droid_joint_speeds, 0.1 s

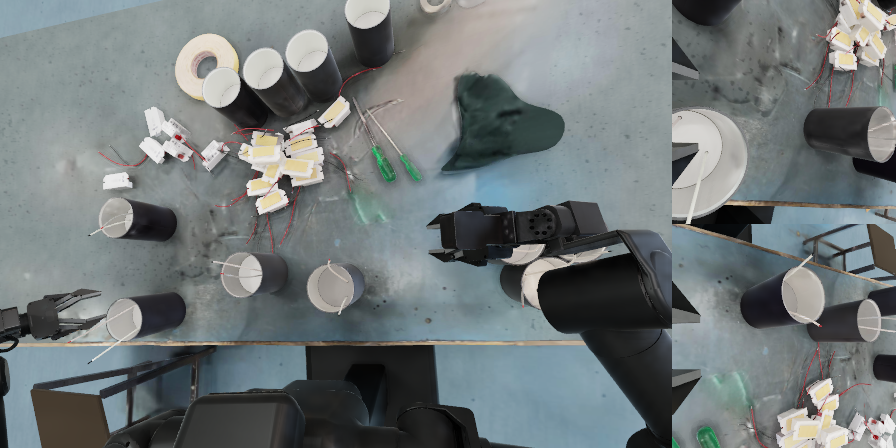R joints 59 -83 -80 -129 -48 34 78, 319 -274 274, 1 65 -76, 100 0 1, 36. L joints 92 56 91 -105 42 -6 -87, 221 499 205, 18 -62 -76, -96 -27 -1, 47. Camera 284 -228 909, 12 20 -97, -6 -98 -21

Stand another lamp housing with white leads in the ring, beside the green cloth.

[0.01, -0.24, 0.06, -0.18, -0.28, 0.06, -0.37, 0.66, 0.00, 0.00, 0.00, 0.00, 0.00, 0.00, 0.00, 0.57]
